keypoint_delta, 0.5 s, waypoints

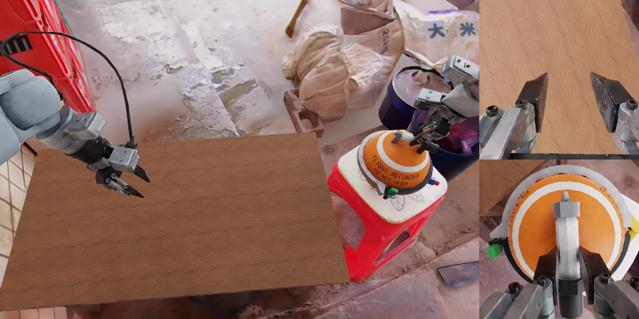R 442 685 450, -17 98 8, 48 1 88, 19. L -221 670 311, 41 91 -9, -21 0 -98, 39. Camera 1381, 0 87 50, 100 0 0

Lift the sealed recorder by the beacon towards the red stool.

R554500518508499524491498490 L501500500498500496499500505
